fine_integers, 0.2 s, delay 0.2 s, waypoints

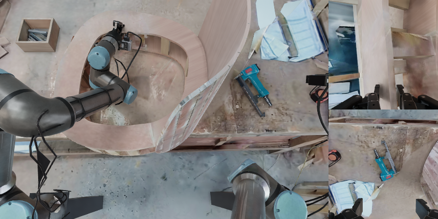R 373 -512 437, 50 -1 -87, -1 100 -2, 88. L 806 146 154, 86 -18 -48, -47 13 -88, 31. Camera 80 -16 999, 34 -3 -94, -3 -100 2
37328,-51162,43730,-216,26180,-216,8755,80646,14624,15439,-13967,17710,-10197,3118

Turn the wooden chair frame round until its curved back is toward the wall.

37328,-51162,43732,-217,26179,-216,8758,78731,17190,16439,-14385,16992,-10068,49
